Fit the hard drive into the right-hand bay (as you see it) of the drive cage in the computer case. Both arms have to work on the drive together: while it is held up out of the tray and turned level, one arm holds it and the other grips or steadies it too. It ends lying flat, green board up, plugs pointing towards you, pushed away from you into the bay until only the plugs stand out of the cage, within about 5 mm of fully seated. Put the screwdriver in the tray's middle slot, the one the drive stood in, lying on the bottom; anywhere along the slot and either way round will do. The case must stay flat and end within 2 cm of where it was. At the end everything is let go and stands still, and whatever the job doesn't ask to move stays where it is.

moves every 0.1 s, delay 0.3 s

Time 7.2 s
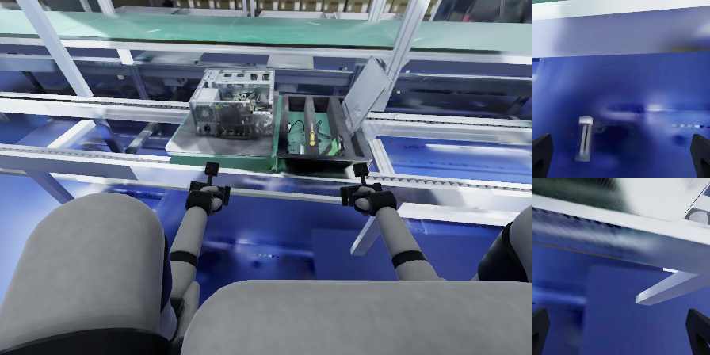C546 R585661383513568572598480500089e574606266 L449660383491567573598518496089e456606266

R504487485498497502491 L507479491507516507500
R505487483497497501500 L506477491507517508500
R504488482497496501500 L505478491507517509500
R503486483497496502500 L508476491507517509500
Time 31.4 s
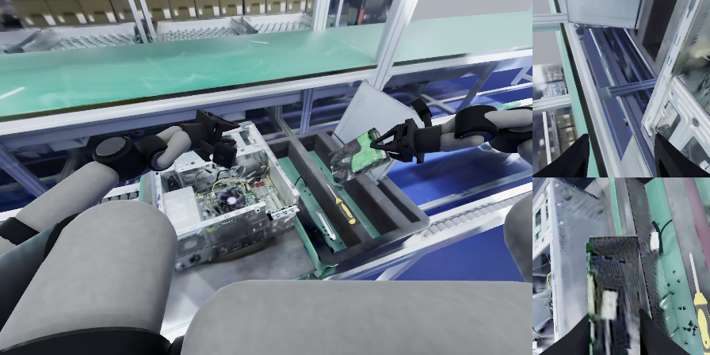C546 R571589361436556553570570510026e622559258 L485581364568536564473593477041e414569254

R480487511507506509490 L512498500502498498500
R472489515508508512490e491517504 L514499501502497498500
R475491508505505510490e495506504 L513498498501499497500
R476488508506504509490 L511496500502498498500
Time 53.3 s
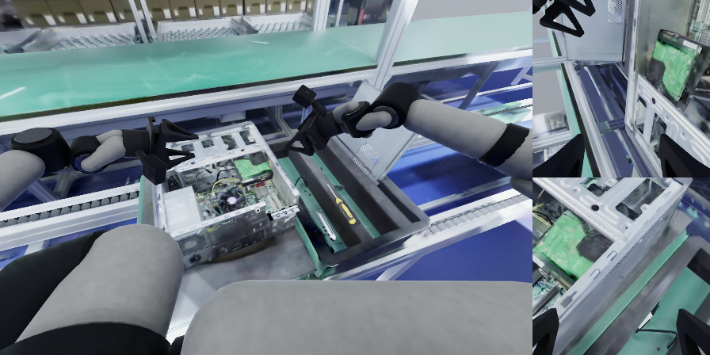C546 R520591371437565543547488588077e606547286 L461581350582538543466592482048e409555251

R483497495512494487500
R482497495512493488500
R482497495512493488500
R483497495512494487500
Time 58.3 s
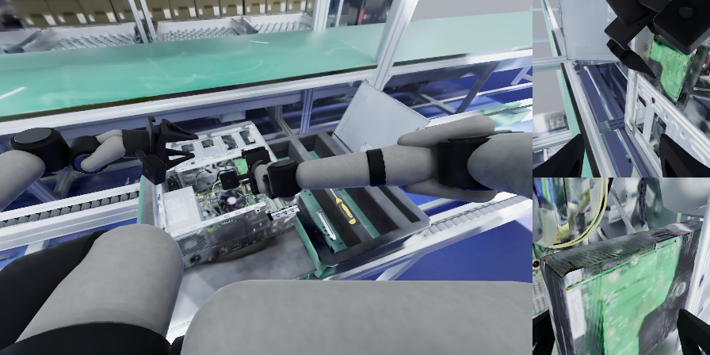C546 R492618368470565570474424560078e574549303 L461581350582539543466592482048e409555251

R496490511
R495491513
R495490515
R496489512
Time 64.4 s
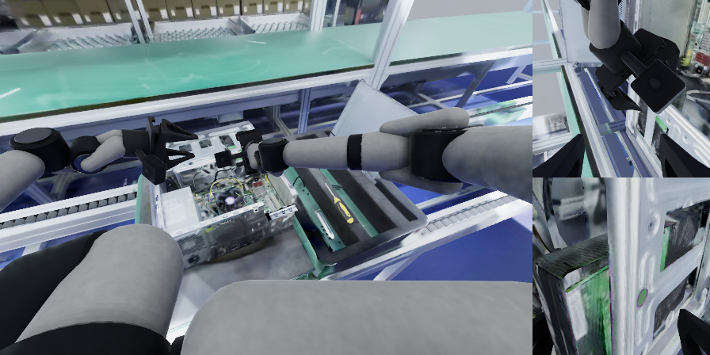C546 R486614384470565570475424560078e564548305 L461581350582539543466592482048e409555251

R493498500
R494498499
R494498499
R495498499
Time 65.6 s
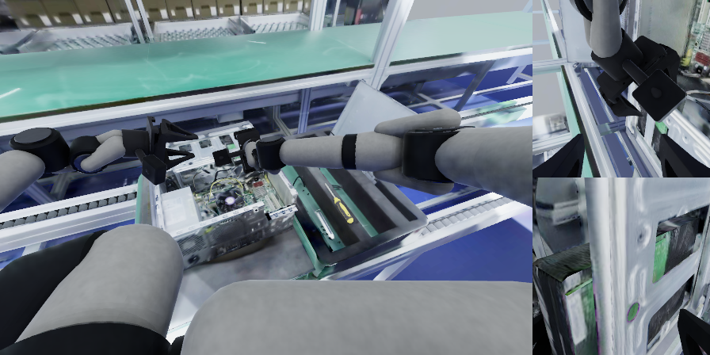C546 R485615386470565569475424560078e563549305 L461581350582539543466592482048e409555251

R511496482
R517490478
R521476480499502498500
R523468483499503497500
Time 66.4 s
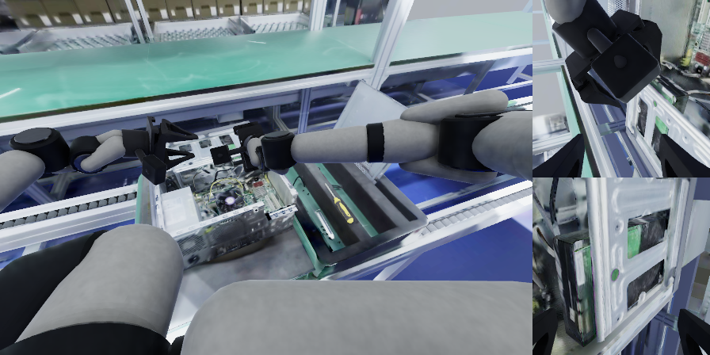C546 R487601375467563571475422558078e572541304 L461581350582539543466592482048e409555251

R533502494493509501477
R533508493492509503500
R536508490490511507500
R537508493492510505500
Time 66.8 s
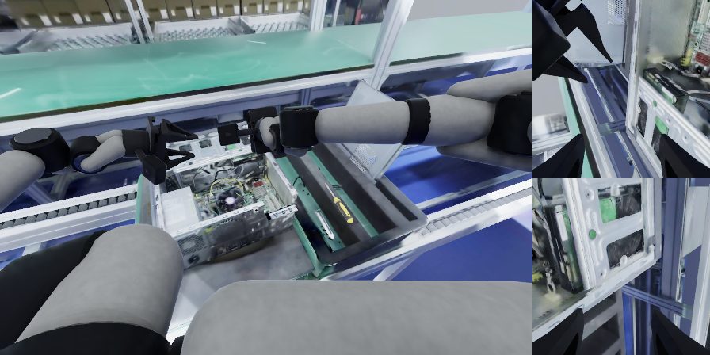C546 R496589372469565570485424564041e582534301 L461581350582539543466592482048e409555251

R540511492491511504500
R541510488489512507500
R535508491491510505500
R539511491490511504500
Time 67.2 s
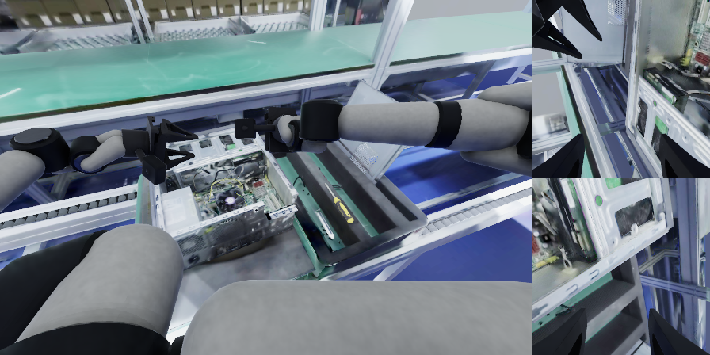C546 R506589369470568567499429571040e590535297 L461581350582539543466592482048e409555251

R540510488489512507500e526510481
R535508491492510505500e522508483
R538514489490510505500
R538514484488511507500
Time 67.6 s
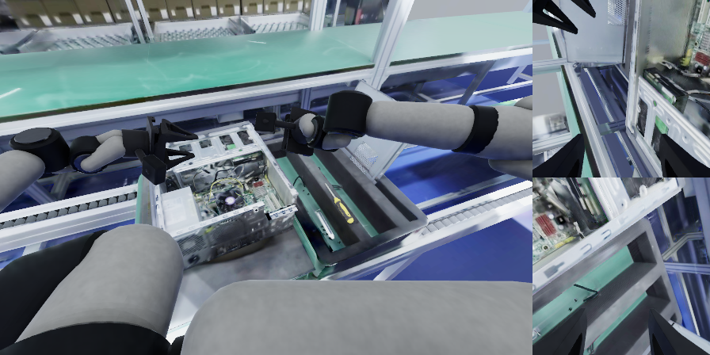C546 R517588366471572564516438577040e598537292 L461581350582539543466592482048e409555251

R534508490491510505500
R533513488490510505500
R533518484487512508500
R536524484487514510500
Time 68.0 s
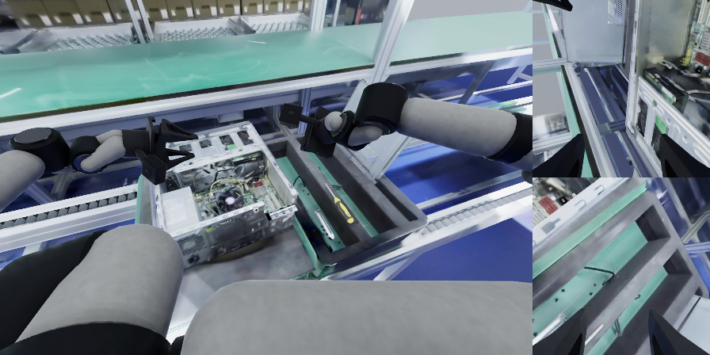C546 R530588364472575561532448579040e607540285 L461581350582539543466592482048e409555251

R534529484487514510500
R529533481486514510500
R528531483486514510500
R528530484487514510500
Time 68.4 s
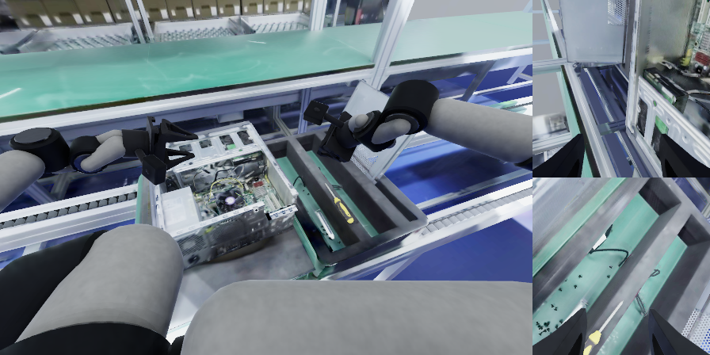C546 R541593361471578556551463578040e613542279 L461581350582539543466592482048e409555251

R530530484487514509500
R530530484486514509500
R529529484487514510500
R529528484487514510500
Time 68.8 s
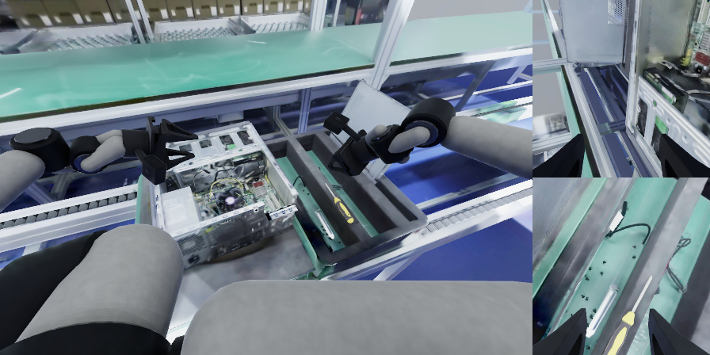C546 R550602357468581549569484571040e617544273 L461581350582539543466592482048e409555251

R529530483486514510500
R527529485487513509500
R524529484487512508500
R517531486485508505500
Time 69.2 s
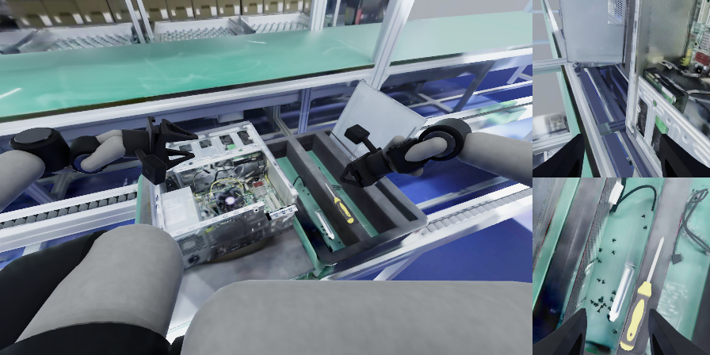C546 R560611353465583543582506557040e620544268 L461581350582539543466592482048e409555251

R511530489486504502500
R502523492488501502500
R496519492490499501500
R497517494491498499500
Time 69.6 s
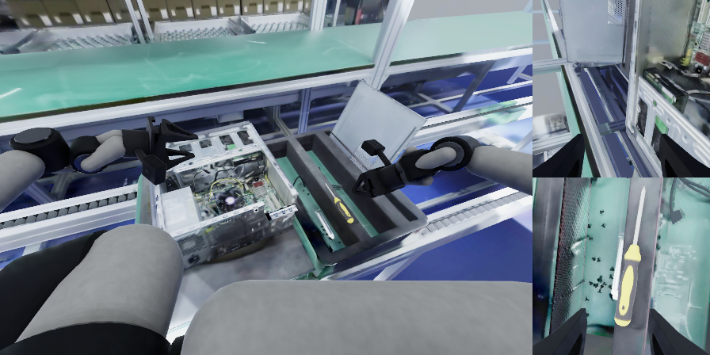C546 R571624350466588534589519540040e620546267 L461581350582539543466592482048e409555251

R498514495493498499500
R497511495494498500500
R498510494494498499500
R498510494494498499500
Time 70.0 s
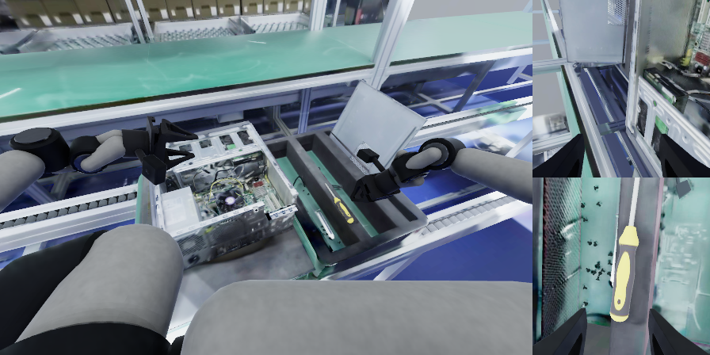C546 R570629350466590525589523539040e617551271 L461581350582539543466592482048e409555251

R497510493494499500500
R498511492494499500500
R499509492495499499500e496498506
R498505492496499500500e498496504
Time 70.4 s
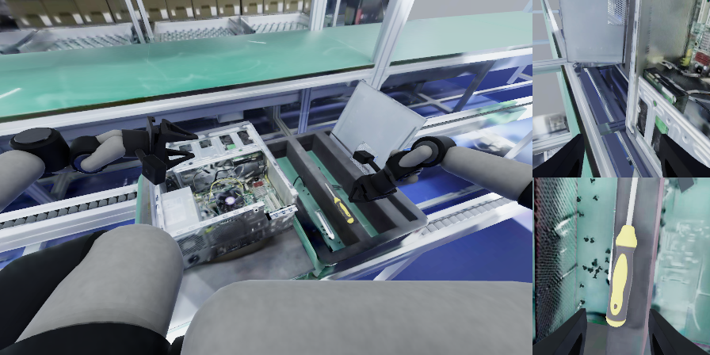C546 R570633350467592520589523539040e615553274 L461581350582539543466592482048e409555251

R499502494497499501500
R500501495
R499501495
R500501495
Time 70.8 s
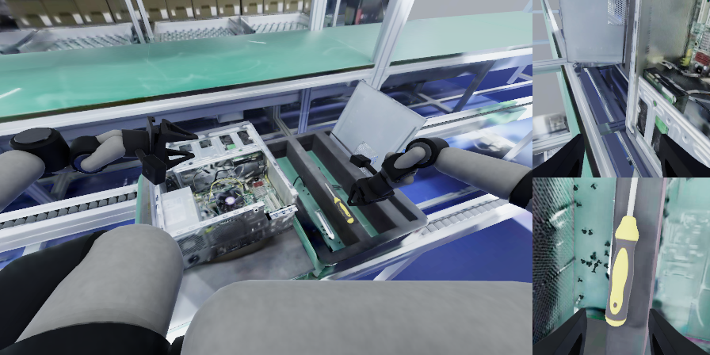C546 R569635349468593517589523540040e614554275 L461581350582539543466592482048e409555251

R500501495
R501501496
R501501497
R500501497
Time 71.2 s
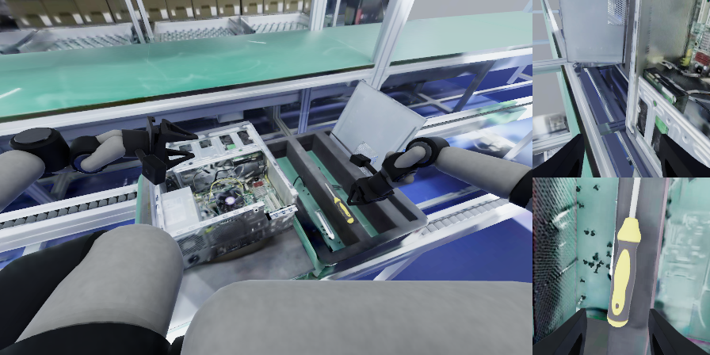C546 R569635349467593516589524540040e614554275 L461581350582539543466592482048e409555251

hold
hold
hold
R498507500499501498500
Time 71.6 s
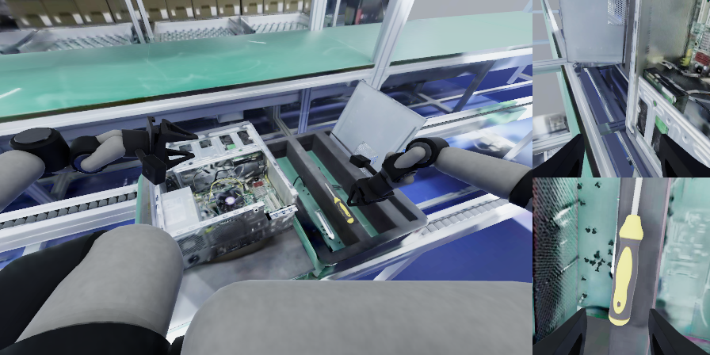C546 R569635349467593516588524540040e613554276 L461581350582539543466592482048e409555251

R496514502498501497500
R492518503498501497500
R490518503499500497500
R493516502
R496511501499500498500
R497509502
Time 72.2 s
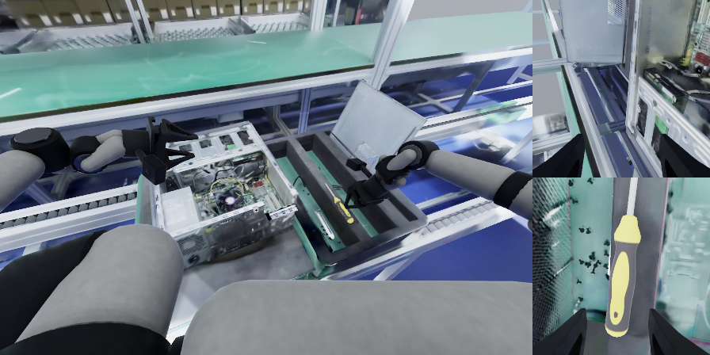C546 R568640349470595514590523538040e611557278 L461581350582539543466592482048e409555251

R497508502
R497508501
R497508501
R497508502
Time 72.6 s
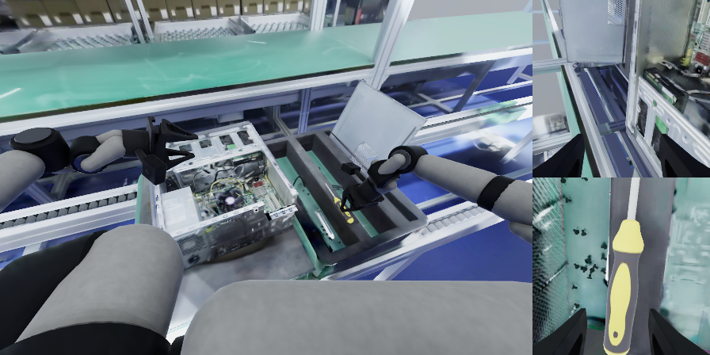C546 R567644350472595512590521537040e609560280 L461581350582539543466592482048e409555251

R495508502
R496505502500500500460
R497502501500500500460
R498500501501500500475
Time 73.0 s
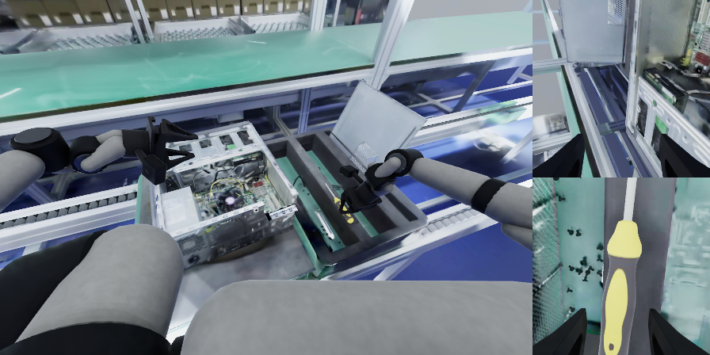C546 R567647350473596512591520537040e607562280 L461581350582539543466592482048e409555251

R498499501501500500479
R499500501500500500479
R500500501501500500479
R498499501
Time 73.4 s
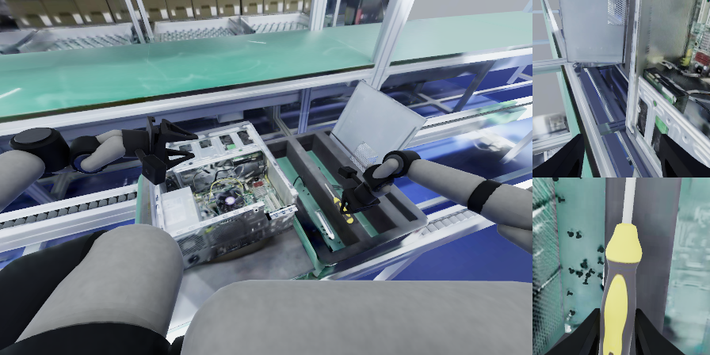C546 R566648350473596512591521537022e607563280 L461581350582539543466592482048e409555251

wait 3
R502493500
R504486501501501499490
R519485501502502494490
R533488501503503491490
R533490501503503491490
R527495501503502493490
R520498502503501495490
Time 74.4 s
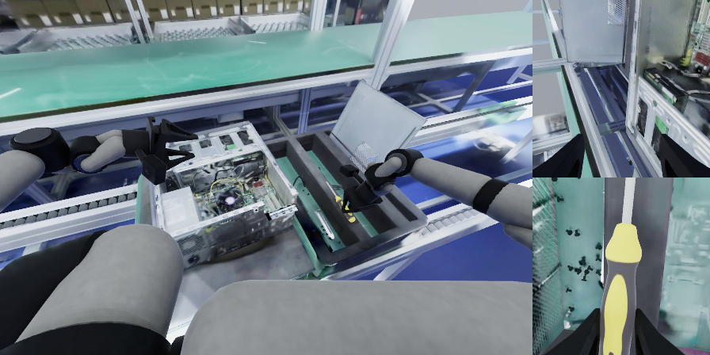C546 R569646350477596514592517536022e608561279 L461581350582539543466592482048e409555251

R519499501502501496490
R517500500502501496490
R514500500502501497490
R511500499
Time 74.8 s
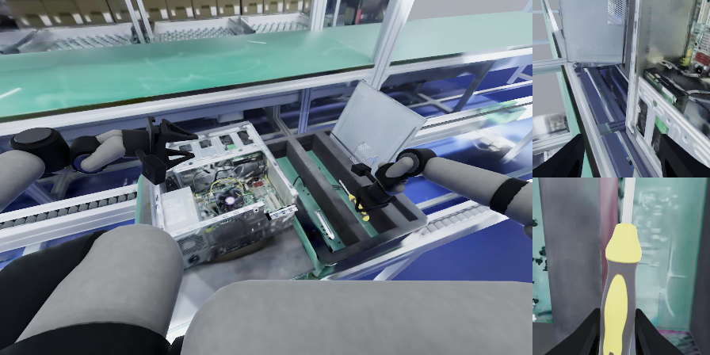C546 R578644350486597518594508534022e611558277 L461581350582539543466592482048e409555251

R511499500501500497490
R510499501
R509499500501501498490
R510499500
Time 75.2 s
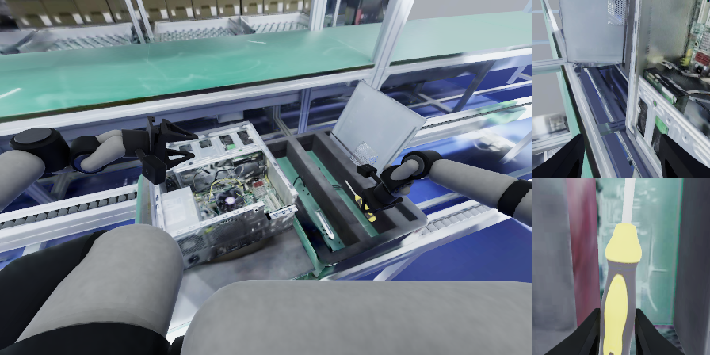C546 R583645350490598519594504533022e612558276 L461581350582539543466592482048e409555251

R508499500
R504498501
R502498501
R502498501
